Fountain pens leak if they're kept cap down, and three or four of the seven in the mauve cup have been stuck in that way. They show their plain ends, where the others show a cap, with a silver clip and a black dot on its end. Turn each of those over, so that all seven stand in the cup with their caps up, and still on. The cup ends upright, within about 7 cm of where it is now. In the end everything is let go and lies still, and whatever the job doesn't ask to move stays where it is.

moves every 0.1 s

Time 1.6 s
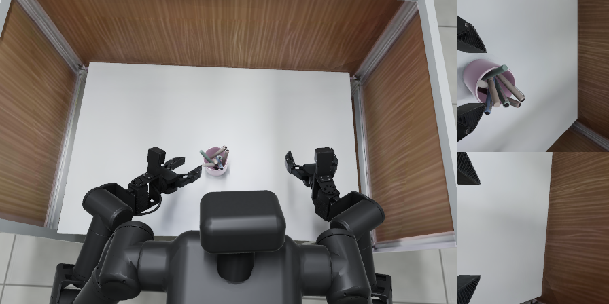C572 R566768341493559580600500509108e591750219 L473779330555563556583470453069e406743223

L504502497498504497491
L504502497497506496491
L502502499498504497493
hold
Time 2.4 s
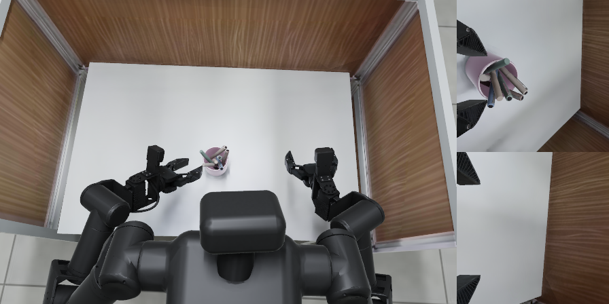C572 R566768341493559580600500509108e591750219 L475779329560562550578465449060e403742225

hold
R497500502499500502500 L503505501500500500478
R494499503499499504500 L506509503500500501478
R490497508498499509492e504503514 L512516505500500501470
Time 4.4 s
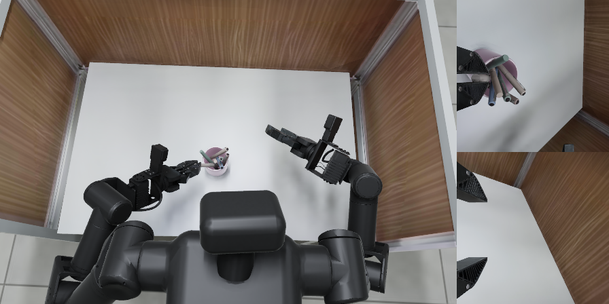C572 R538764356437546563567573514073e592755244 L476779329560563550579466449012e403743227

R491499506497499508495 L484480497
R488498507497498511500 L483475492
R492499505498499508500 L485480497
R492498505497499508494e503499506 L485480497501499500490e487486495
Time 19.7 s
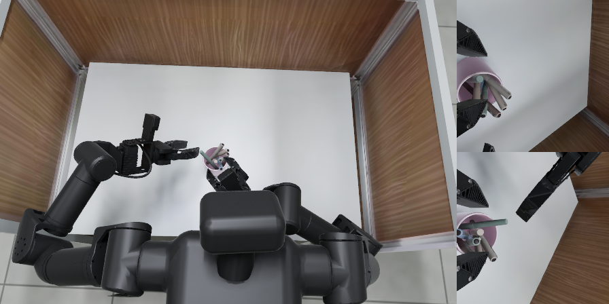C572 R494773329456556570580489559060e592755254 L472777343567566535572453449059e387729256

R503498504499501503500 L507509499500501499479
R508496508497502506500 L512518499499500499471
R509495510496503508500 L515523500499500499481
R512494513496504508500 L515521499499500499488
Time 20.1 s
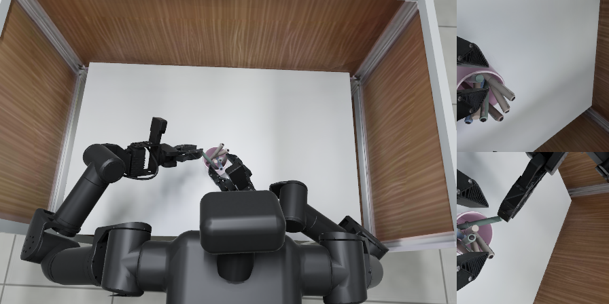C572 R495771331452555569582500557060e595753252 L477785343568566534571453449029e390734256

R511495511495503509500 L513517500
R512495513495504509500 L509512501
R513496513495504508500 L506509501
R512496512495503509500 L502504502500500500480
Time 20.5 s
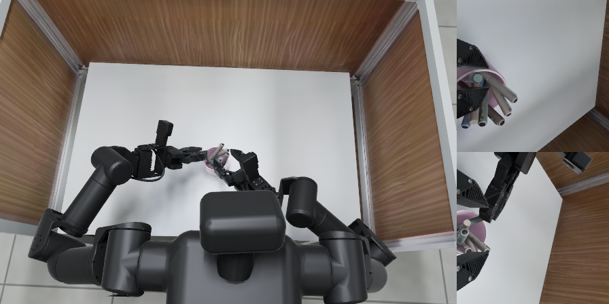C572 R498768335447552567583516554060e598752250 L480789343568566533571452449023e392737257

R513496512496504509500 L501502501500500500480
R513497512495504508500 L500500501500500500485
R511497511495503508500 L500501500500500500494
R512495513496504509500 L498497501500500500494
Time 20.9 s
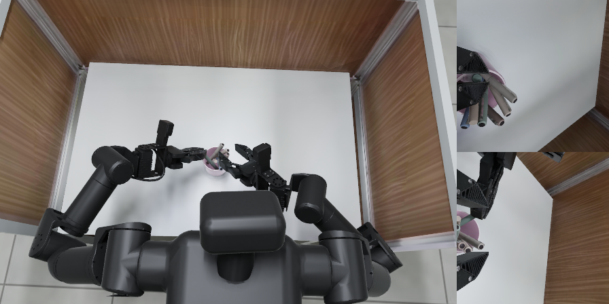C572 R502766339443549566582530549060e601751247 L481789343568566533571452449012e392737257

R512496512495504509500 L497494502500500500494
R511497511495504509500 L491484505
R512496512495504509500 L487476508
R511496510495503508500 L483469512
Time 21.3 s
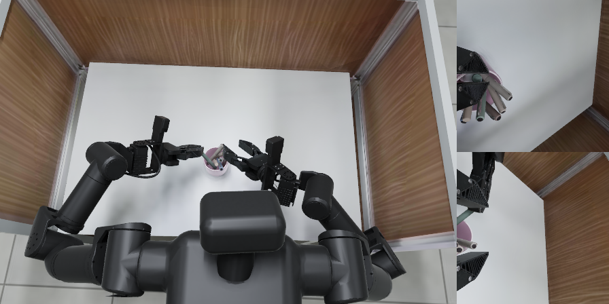C572 R505764343440546565579544542060e602750245 L478783344568566532571451449012e391734259

R511495512496503508500 L483467512
R507497508497503505500 L487476510
R508499508497503505500 L487477510
R507496508496503508500 L486472509e495491508
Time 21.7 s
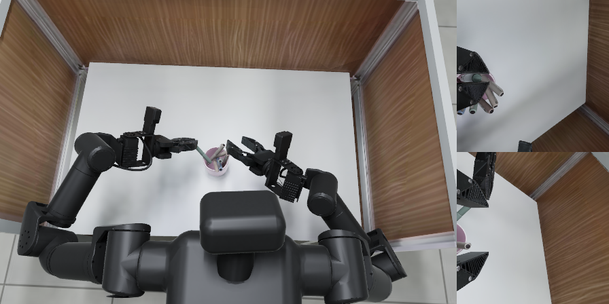C572 R508762346438543565576553537060e602750244 L473772347568566532571451449012e388730261

R508498508497502506500 L486477511e496493506
R507497507497502506500 L489478510501498499490
R508496509496503508500 L489476508500498497490
R509496511495504509500 L493479511500495492490
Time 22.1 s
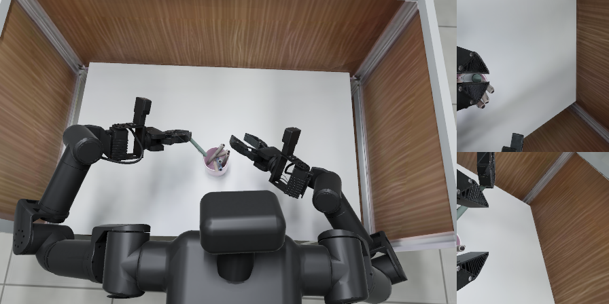C572 R510760348435540565571563532060e602750243 L469763350570563534570449450012e387728263

R509496511495504509500 L499487510499493488490
R509495510496504509500 L506496506498492485490
R510496510496504509500 L508499506498492483490
R509496509495503509500 L509502505497492482490
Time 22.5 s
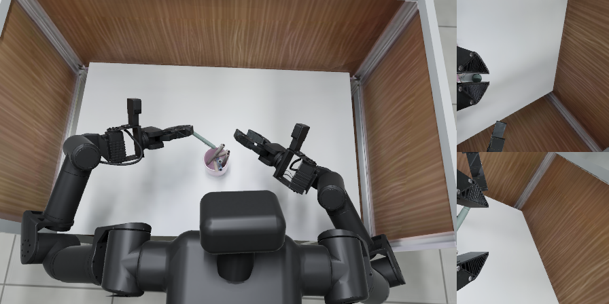C572 R513758351433536565563574525060e601751241 L472760353578547540562433458012e390734257

R509496510495503509500 L508502505497491482490
R509495510495504509500 L508502504498491482490
R509495510495504510500 L508503504498491482490
R509496509495504510500 L508503504497491482490
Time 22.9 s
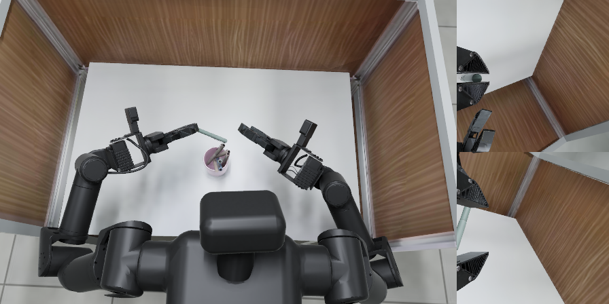C572 R515756354431531566553583517060e600751241 L476759355583528549547418467012e398742249

R509497509496504509500 L508503503497491482490
R507497508496503509500 L508503503497491482490
R507497508495503509500 L508504503497491482490
R508497508495504509500 L508505502497492482490
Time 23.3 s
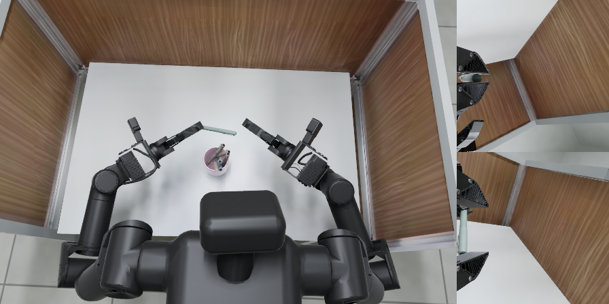C572 R518755357430526567542590509060e598752240 L480759357581508558528407474012e408750242

R508497508495504509500 L508505501497492483490
R507498507495504510500 L508505502497491483490
R506498507495504510500 L508505501497491482490
R504499505496503507500 L508506500497492482490
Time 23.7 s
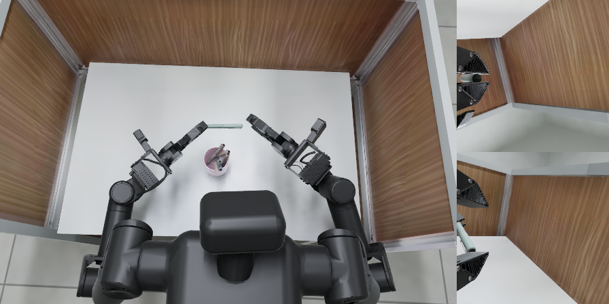C572 R519753359430521568530595501060e596753239 L483760358573490567506402480012e419755235

R504500504498502505500 L506506500498493485490
R503500502499501503500 L504505500498495489490
R503501502 L503504500498494489490
R502500502 L504504500498493487490
